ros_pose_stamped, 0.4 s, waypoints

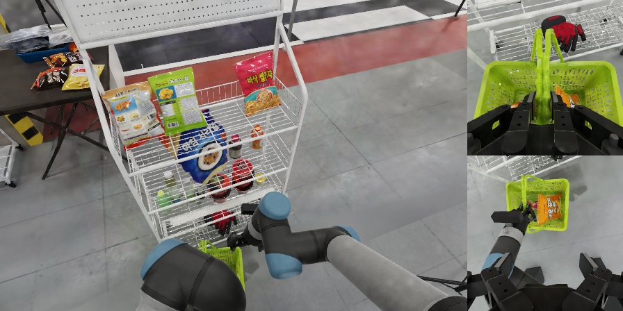R 447 -154 783, 8 21 -98, -27 -94 -22, 85. L 554 -11 434, 56 -12 -82, -25 -97 -2, 19. Camera 149 -1 1634, 62 -22 -76, -34 -94 0
right_pose: {position: {x: 0.4472, y: -0.1544, z: 0.7828}, orientation: {x: -0.984, y: 0.139, z: -0.023, w: 0.108}}
right_gripper: {position: 0.0848}
left_pose: {position: {x: 0.5539, y: -0.0108, z: 0.4339}, orientation: {x: 0.946, y: -0.125, z: 0.298, w: 0.026}}
left_gripper: {position: 0.0191}

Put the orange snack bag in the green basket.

right_pose: {position: {x: 0.4472, y: -0.1545, z: 0.7826}, orientation: {x: -0.984, y: 0.139, z: -0.023, w: 0.108}}
right_gripper: {position: 0.0847}
left_pose: {position: {x: 0.5205, y: 0.0155, z: 0.3322}, orientation: {x: 0.947, y: -0.125, z: 0.296, w: 0.019}}
left_gripper: {position: 0.0003}
